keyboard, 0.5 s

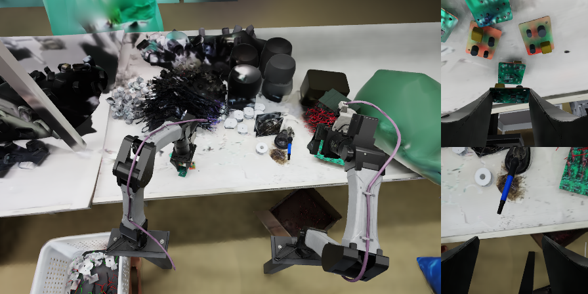R 355 704 443, -8 67 74, 99 16 -4, 71. L -146 955 486, 0 100 -2, 98 -1 -19, 40. Camera 1003, 2 85 53, 100 -2 0

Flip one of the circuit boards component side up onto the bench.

R> a46 f20 w11 k8 j11 x5 L> d16 r10 s3 i4 e3 l12 x10
